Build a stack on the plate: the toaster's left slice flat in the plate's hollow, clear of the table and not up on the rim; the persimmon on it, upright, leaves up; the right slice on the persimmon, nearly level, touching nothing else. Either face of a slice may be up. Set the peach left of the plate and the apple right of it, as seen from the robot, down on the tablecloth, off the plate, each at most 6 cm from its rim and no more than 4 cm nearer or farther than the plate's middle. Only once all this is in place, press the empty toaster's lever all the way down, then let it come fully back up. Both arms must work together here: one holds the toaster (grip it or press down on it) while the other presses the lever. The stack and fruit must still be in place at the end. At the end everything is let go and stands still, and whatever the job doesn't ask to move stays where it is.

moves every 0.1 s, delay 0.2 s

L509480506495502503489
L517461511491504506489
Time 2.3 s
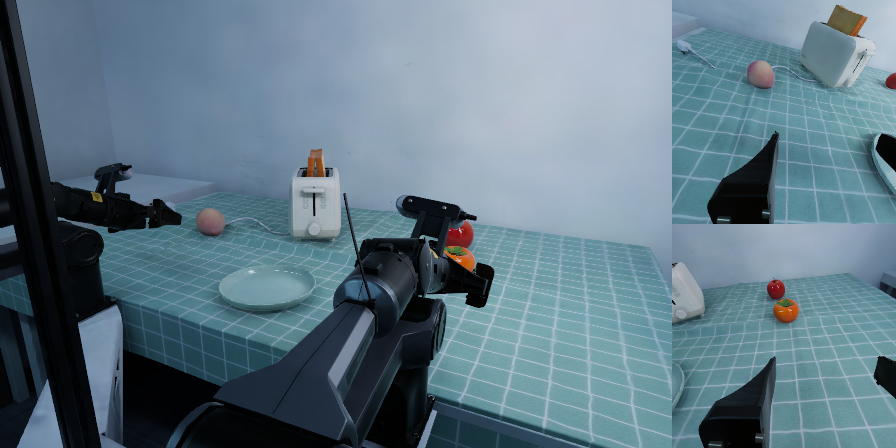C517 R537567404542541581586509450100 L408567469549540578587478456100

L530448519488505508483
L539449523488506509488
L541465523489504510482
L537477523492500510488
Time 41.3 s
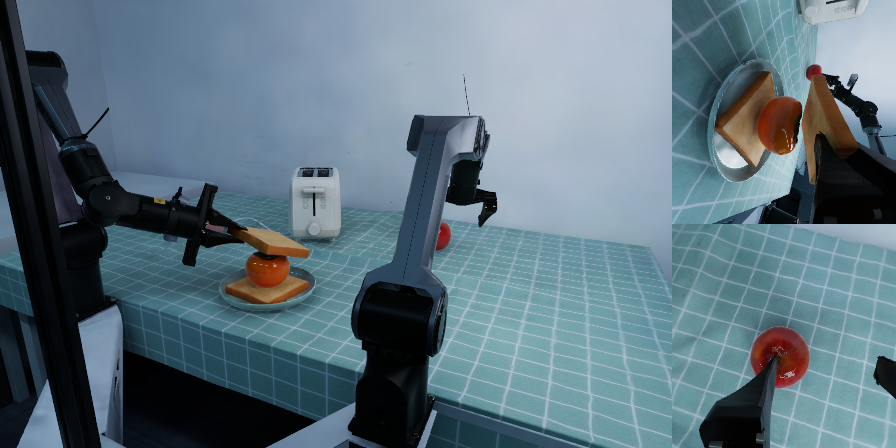C517 R568576501509587548598500482099 L455565443583536542530407519014

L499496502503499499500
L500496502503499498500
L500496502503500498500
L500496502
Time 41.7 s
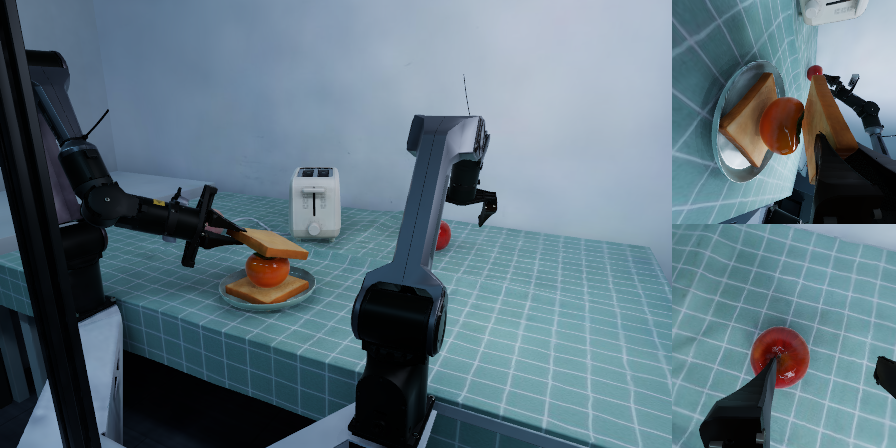C517 R568576501509587548598500482099 L455565443583536543531407518014

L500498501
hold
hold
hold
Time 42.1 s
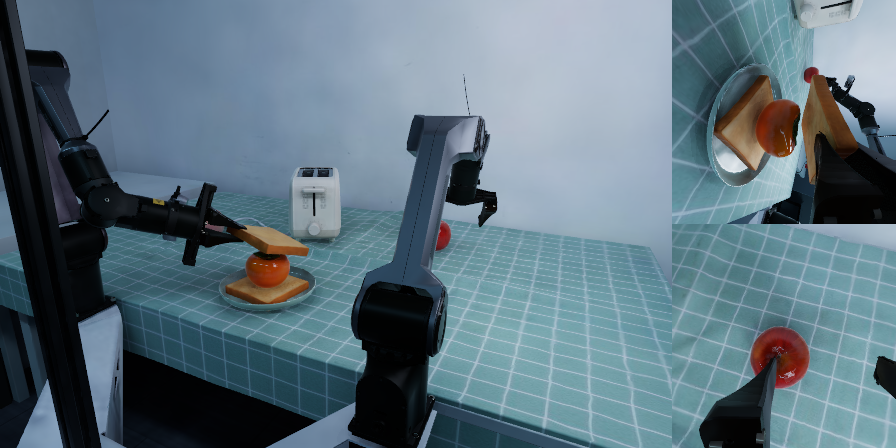C517 R568576501509587548598500482099 L455564444583534544529406517014

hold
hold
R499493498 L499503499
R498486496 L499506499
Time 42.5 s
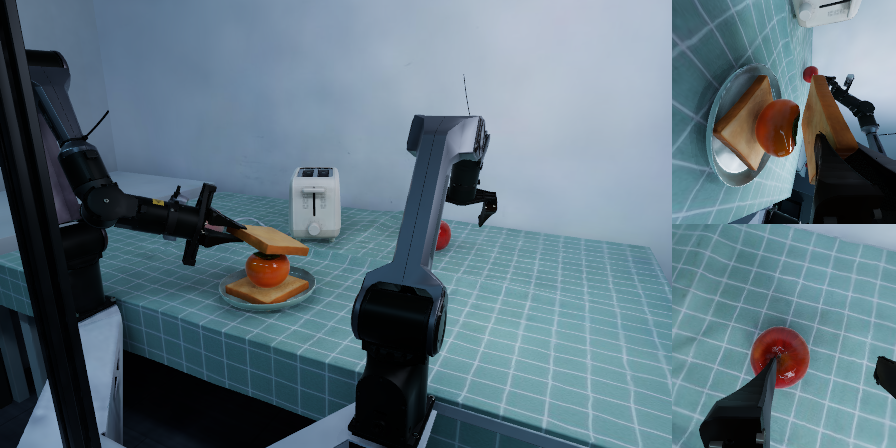C517 R568576501509587548598500482099 L455564444583533544529406516014

R492485496500499500500 L498508498
R486488496499498500500 L498508498
R476497497498496501500 L499506498
R469506498497494501500 L499504499
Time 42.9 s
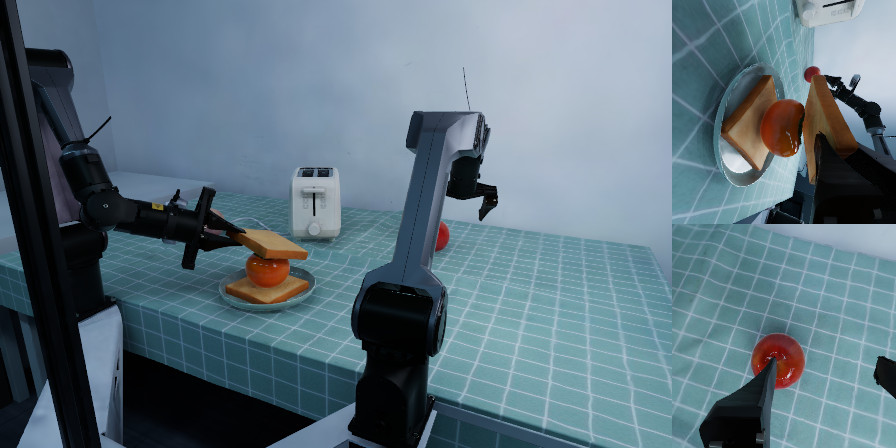C517 R568572501510586550598499482099 L455566444583534544530406516014

R469513498497494501500 L500501499499500500514
R474514499498495501500 L500501500500500500512
R483512500499497500500 L500500500500500500520
R490510500 L500500500500500500513
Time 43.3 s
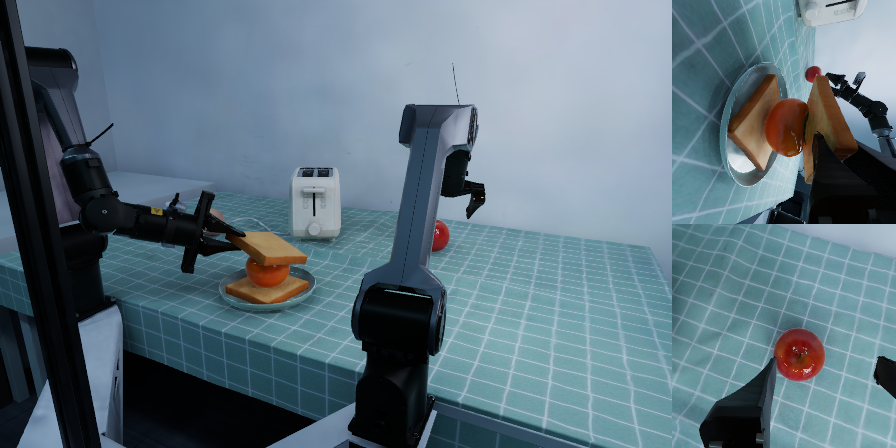C517 R559572500506587550599500487099 L454568443583534544529406516025

R496507499 L500500500500499500521
R498504498 L500500500500499500515
R498503498 L500500500500499500507
R498503498
